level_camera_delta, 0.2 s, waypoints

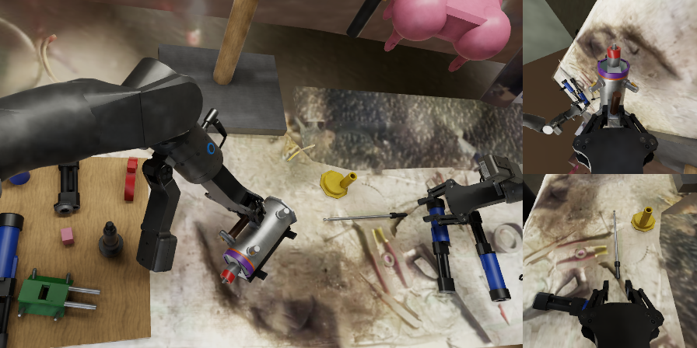R 540 661 325, -70 71 -10, -14 0 99, 30. L 149 565 231, 64 76 -11, -63 61 49, 18. Camera 707, 25 85 46, 96 -28 0

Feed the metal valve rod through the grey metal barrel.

R500500500500500500501 L506502508512522514482
